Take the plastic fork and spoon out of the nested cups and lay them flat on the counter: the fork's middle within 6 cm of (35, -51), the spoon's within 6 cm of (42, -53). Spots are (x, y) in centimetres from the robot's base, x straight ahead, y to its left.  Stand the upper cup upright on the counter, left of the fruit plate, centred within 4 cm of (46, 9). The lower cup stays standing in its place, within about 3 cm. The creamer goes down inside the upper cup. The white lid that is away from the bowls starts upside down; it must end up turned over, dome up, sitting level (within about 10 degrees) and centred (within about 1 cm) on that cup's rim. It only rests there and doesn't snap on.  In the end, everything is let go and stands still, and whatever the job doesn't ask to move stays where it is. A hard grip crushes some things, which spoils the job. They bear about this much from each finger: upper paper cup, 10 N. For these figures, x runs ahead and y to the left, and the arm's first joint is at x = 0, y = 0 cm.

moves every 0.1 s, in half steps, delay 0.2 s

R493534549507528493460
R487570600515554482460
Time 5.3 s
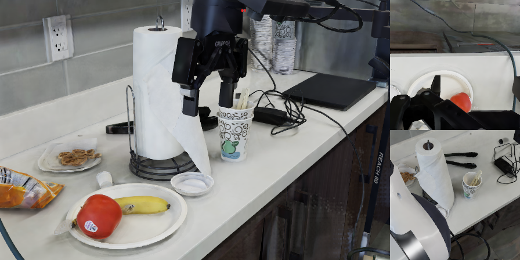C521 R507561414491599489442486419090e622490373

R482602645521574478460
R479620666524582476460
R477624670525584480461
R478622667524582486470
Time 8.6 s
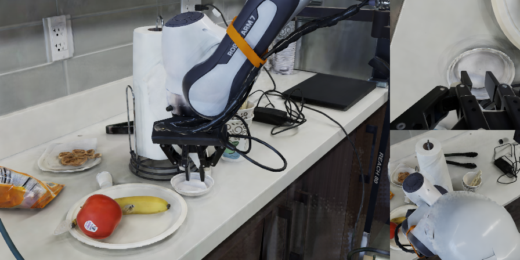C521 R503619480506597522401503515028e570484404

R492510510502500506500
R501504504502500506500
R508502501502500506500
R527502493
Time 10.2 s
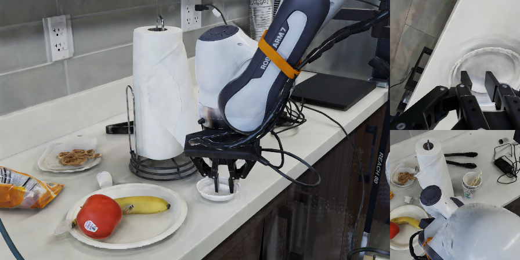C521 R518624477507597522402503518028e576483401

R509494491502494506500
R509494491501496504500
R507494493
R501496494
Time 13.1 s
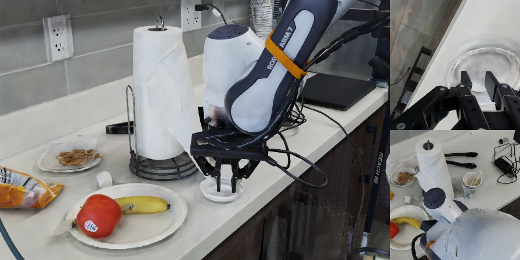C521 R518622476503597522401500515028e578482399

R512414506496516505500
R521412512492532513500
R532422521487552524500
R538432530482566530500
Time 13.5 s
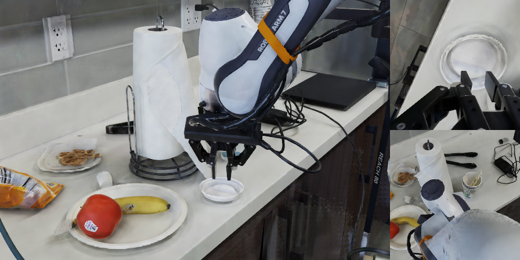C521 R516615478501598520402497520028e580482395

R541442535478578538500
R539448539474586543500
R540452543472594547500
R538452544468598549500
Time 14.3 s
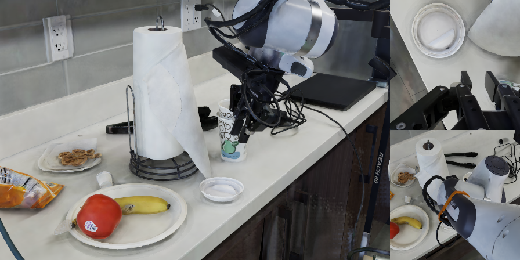C521 R526599493468594509458477587028e589481392

R538446551467596557500
R538446551468594559500
R526460533477566540500
R516472516486538522500
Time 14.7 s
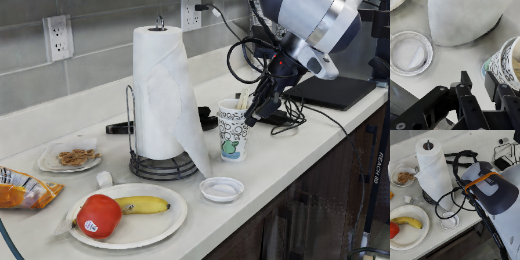C521 R532593502447583517511487599028e593481392

R504482502492520510500
R499488496495512506500
R499490496495508503500
R501490494497508502500
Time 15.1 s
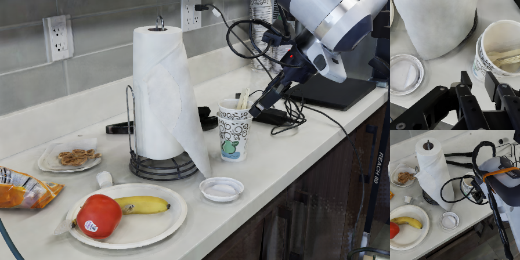C521 R534590506441577522531496595028e594481392

R501492494
R501494494
R503500493
R505504494
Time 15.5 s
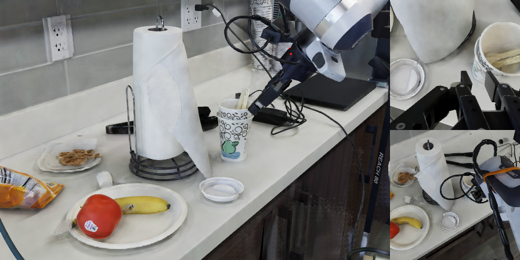C521 R534589506440577523534498594028e595481391

R505506494
R507504495
R505502497
hold
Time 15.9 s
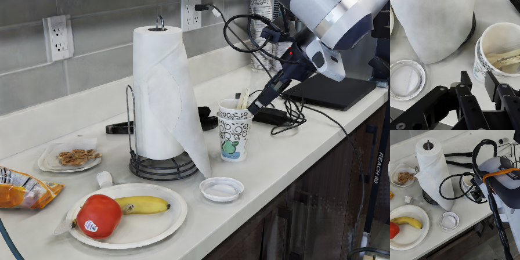C521 R534589505440577524535498594028e595481390

hold
hold
hold
hold
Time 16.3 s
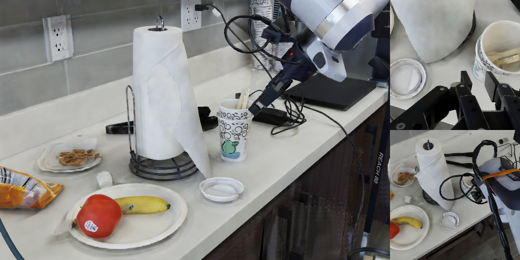C521 R534589505440577524535498594028e595481390

hold
R509488520494524516500
R519476541487550534500
R527466557483566546500
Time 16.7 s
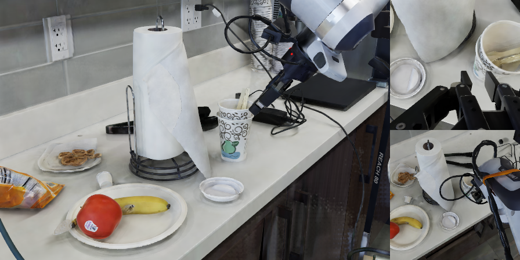C521 R534589505441577524536498593028e595481390

R532462563482572551500
R530462564481570550500
R523462564481568550500
R511468565484560543500
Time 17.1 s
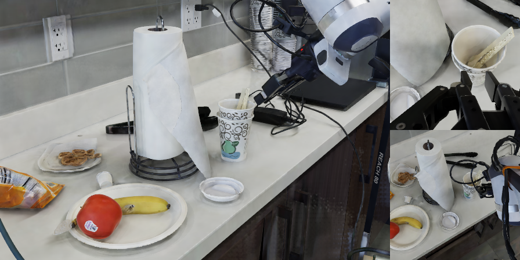C521 R539585512436566538562516577028e596481390

R504474565486552539500
R486494561491534526500
R474514560495520513500
R465530558498510504500
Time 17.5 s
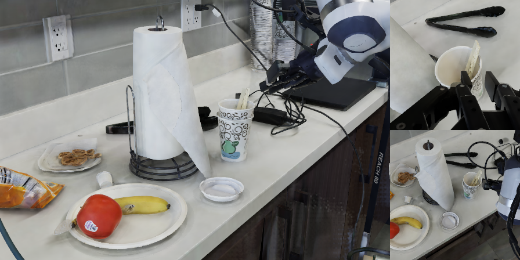C521 R542580519435555553576537554028e597482391

R461538559
R462538558
R464534557
R471524549
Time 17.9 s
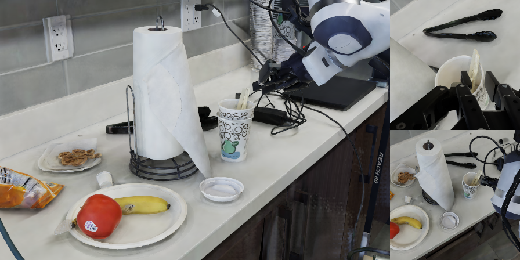C521 R538582523436554555577542548028e592482396

R477518543
R484510536
R487504531
R490500527
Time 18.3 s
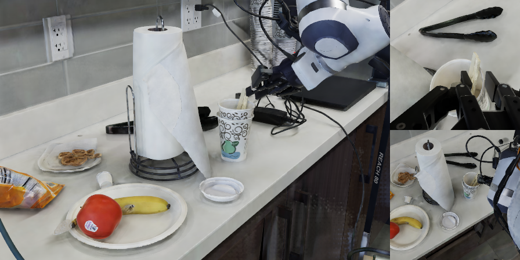C521 R535586527437555555578542547028e588482401

R490500524
R489500522
R489500522
R492502520
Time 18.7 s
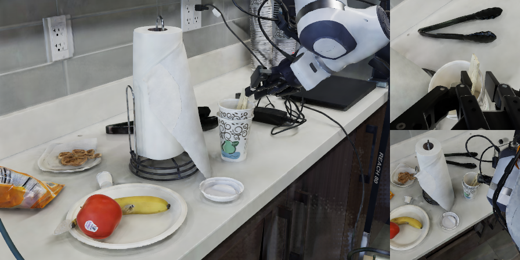C521 R535586528437555555578541548028e587482402

R495504513
R499504508
hold
hold
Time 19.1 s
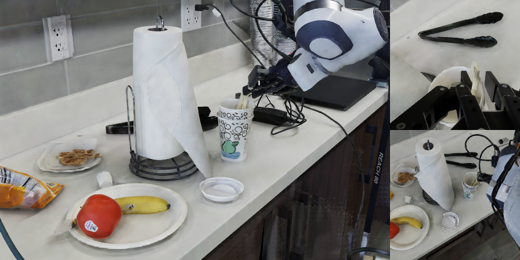C521 R534586530437554556577540549028e585483404

R500496497
R500496497
R499496496
R499498496
R499498496
R499498496
R499498496
R499498496
R499498496
R500498497
R500498497
R500498497
R502500496
R502500496
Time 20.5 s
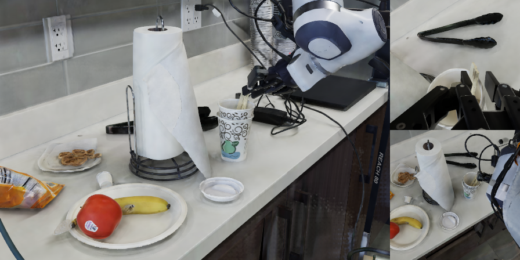C521 R534586531437554556577540549028e585483405

R502502496
R502502496
R502502496500500500472
R500500497500500500472
R502500499500500500475
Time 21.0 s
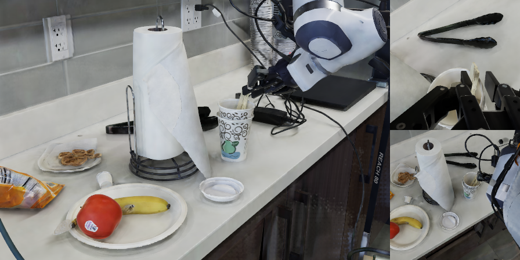C521 R534586531437554556577540549027e585483404

R500500500500500500485
R500500500500500500494
hold
hold
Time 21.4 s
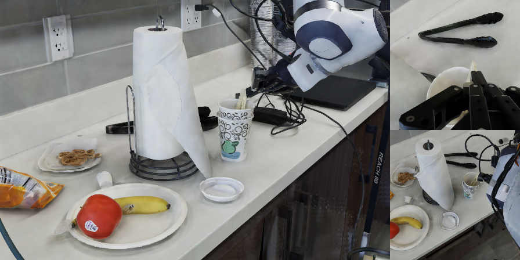C521 R534586530437554556577541549003e585483404

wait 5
R505486507
R509472513
R521446510510500508498
R532422504521500517498
R541398486534500528498
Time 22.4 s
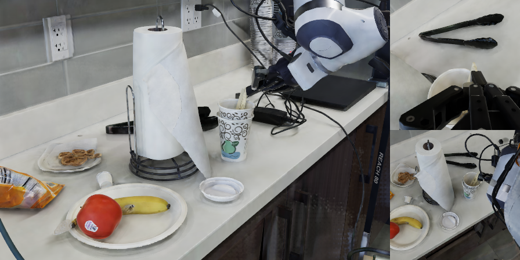C521 R534585531436553556577540549003e586482403

R546382465544500535498
R547378448549500539498
R544378440553500541498
R530414449538500530498
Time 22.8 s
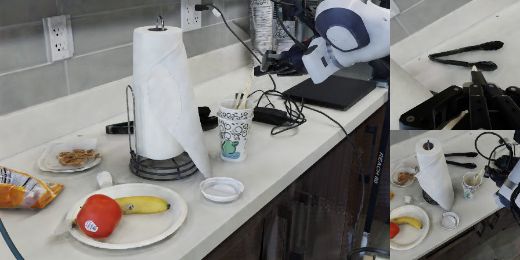C521 R539571531431535564572541556003e594482396

R519452465521500517498
R505480479510498508498
R497494492
hold
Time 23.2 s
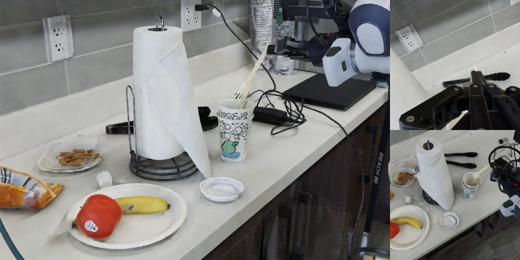C521 R544558524428512568566540563003e603483386

R500506503
R502506503
R502506503
R501506504
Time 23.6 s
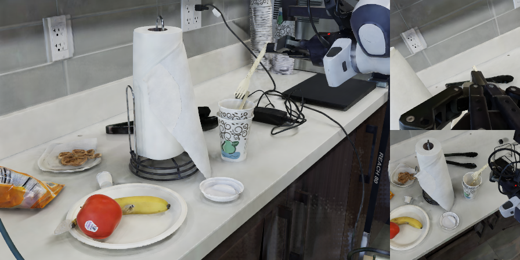C521 R543557523427510568565540564003e604483384

R501504504
R500504503
hold
hold
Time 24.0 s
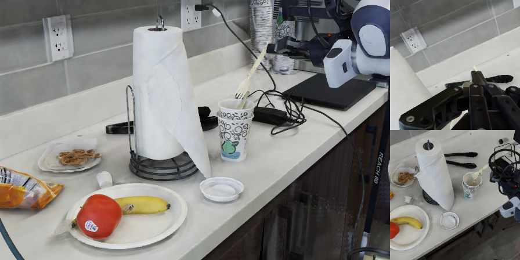C521 R543558523427510568565540564003e604483385

R501498504
R501498504
R501496504
R501498504
R501498504
R500498503
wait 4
R532508487480520524498
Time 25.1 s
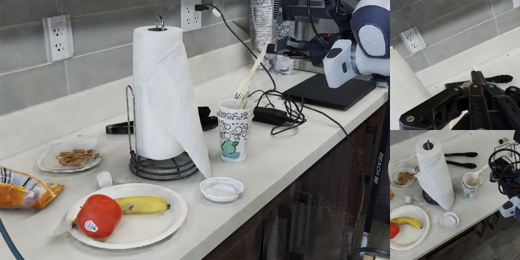C521 R543558524427510568566540564003e604483385

R568516475460540548498
R597532461446552562498
R614538447442556570498
R614546450443554562498
R607556457445550551498
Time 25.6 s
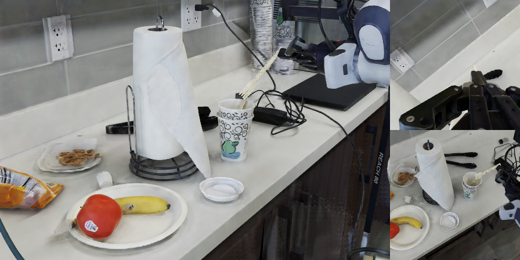C521 R553562524440510580566563542003e606483383

R579572474445542533498
R554588489443534520498
R521600512444526510498
R499608537443522503498
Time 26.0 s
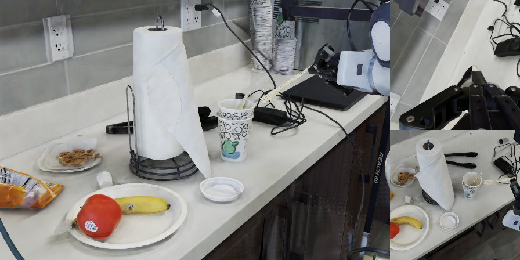C521 R570571521460521589555583505003e609484378

R480612558445520502498
R467618572447520501498
R462618575453522506498
R462616575458526513498
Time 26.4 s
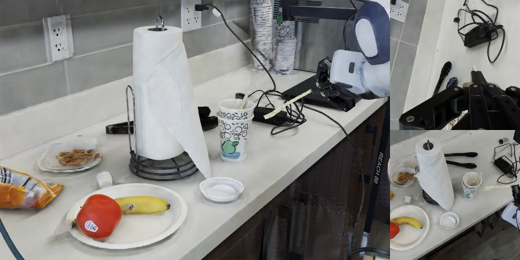C521 R572584525469541586550584478003e601483389

R461610564467528523498
R462604551473528531498
R466594528484518536498
R471586511490510539498
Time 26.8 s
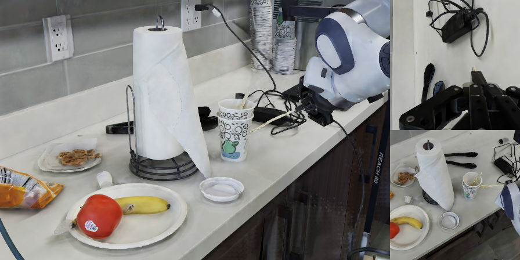C521 R565599534473553580539582459003e584484408

R484576499493506529498
R494568492495502518498
R498554504495502511498
R499540520496500505498
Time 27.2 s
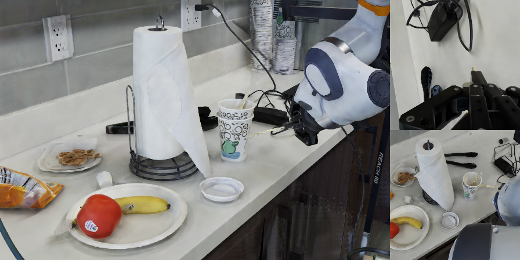C521 R561612538470551580523586454003e574488419

R497524519
R498514514
R496510505
R497508500
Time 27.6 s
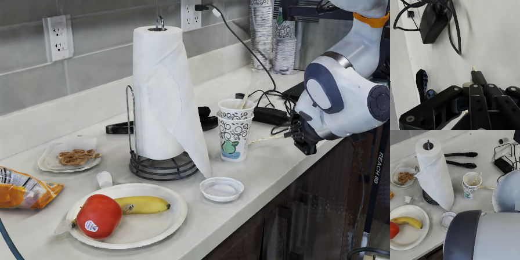C521 R561617540468550580520586454003e570491423

R498508497
R498508494
R498506494
R499506496
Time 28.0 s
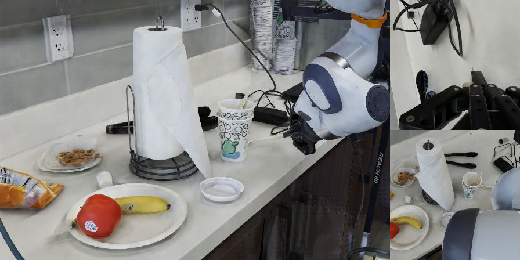C521 R561618541468550580520586454003e570492424

R499504496
R499504496
R501504494
R501504494
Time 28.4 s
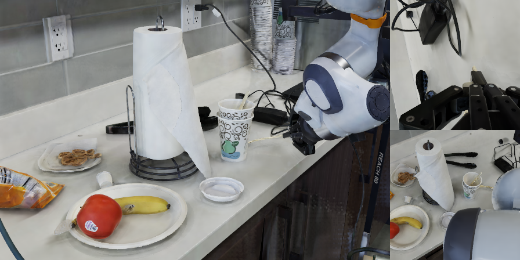C521 R561618541468551580519586453003e570492425

R501504494
R500502497
R500502497
hold
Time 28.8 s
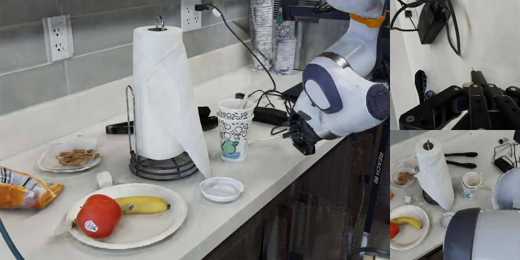C521 R561618541468552579520586452003e570492425

R500502497500500500526
R500502497500500500526
R499500498500500500524
R497492502502500503515
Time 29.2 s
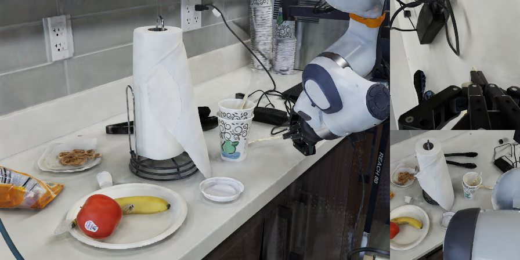C521 R561619540468553579520585452009e570492425

R498488504502500503505
R499486506
R499486506
R499486506
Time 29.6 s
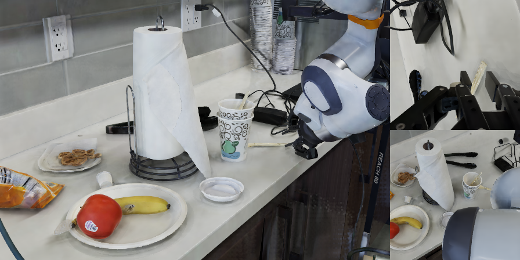C521 R561620540469554578521584451029e569492425

R499488506
R500490503
R501492502
R503496500
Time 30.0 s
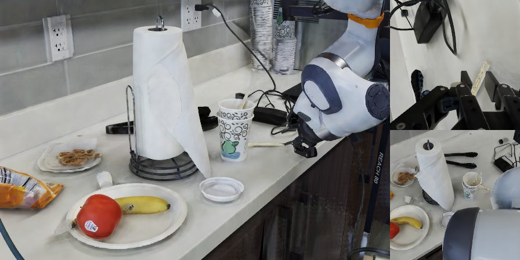C521 R561619540468553579521585451028e569492425

R507486485
R513474469
R517446454
R520422442
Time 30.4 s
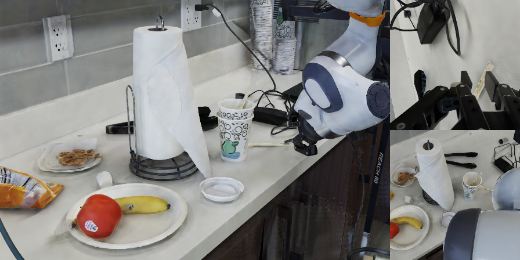C521 R561618541468552579520585452028e571491423

R496406435507484485500
R471400430515466472500
R449404431528446456500
R437410431537434445500
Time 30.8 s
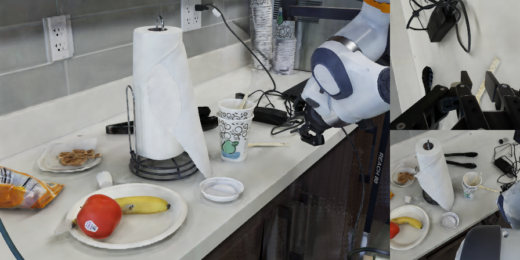C521 R563608536467552579524586454028e578487415

R431420436546426436500
R427426441552424432500
R448452453539446451500
R468478464523468470500
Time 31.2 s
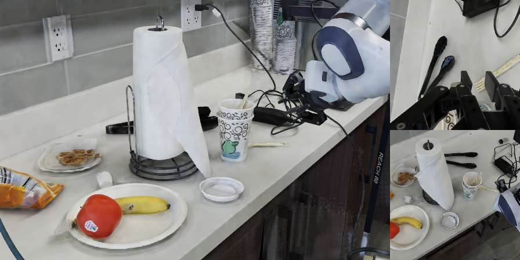C521 R555593530454547576556581484028e588482403

R486500473510486483500
R493510480504492488500
R496514483501496492500
R495512486500496493500
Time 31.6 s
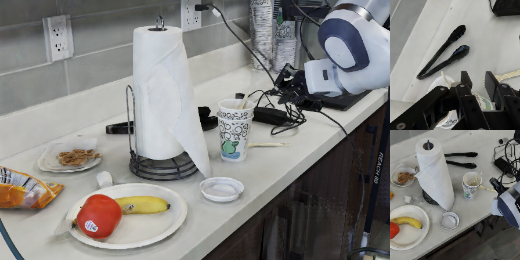C521 R550587527448543573568573505028e593482398

R496510488
R496506491
R497502495
hold
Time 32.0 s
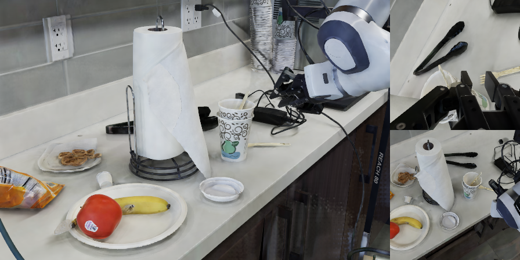C521 R550589525448545573570571507028e593482398

hold
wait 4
R481484497516484481500
R461470490531466461500
R447462491540456452500
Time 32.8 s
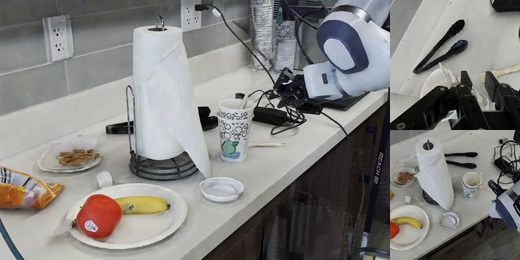C521 R549589525448545572572569508028e593482397

R442460494540454450500
R450478513528470466500
R459498531515484480500
R465516544508492490500
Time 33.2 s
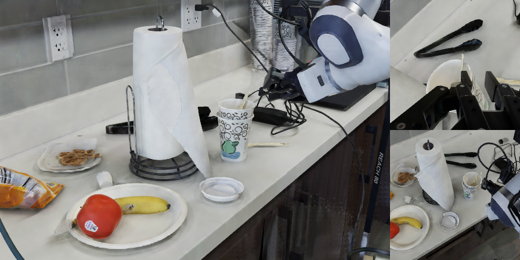C521 R542584523443544570580549534028e593482395

R467530555503498493500
R467534557
R466534556
R471530549
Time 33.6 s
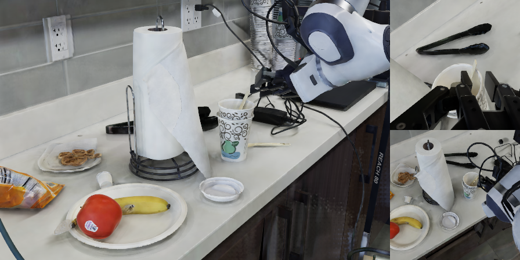C521 R537584525442544569581543541028e591482398

R477524543
R484516536
R489510530
R491508526
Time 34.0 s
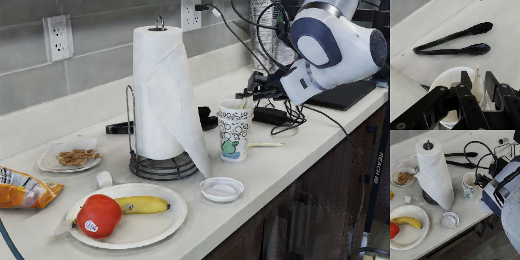C521 R534587529443545568581542541028e586482402

R492506523
R490506521
R490506521
R494508519
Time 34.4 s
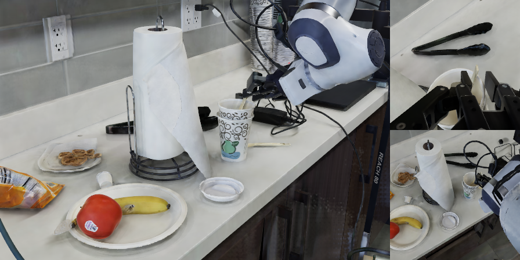C521 R534587530443545568581542541028e585483404

R498508514
R500506510
R502502503
R503498500
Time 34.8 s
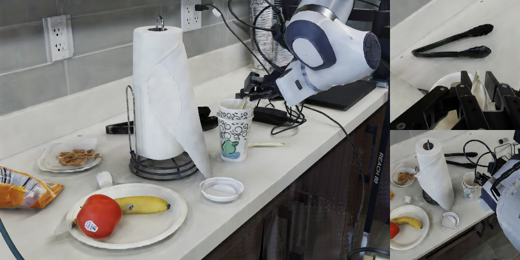C521 R533588532443544569581542541028e583483405

R503496498
R503494498
R503494498
R500494497
R499496496
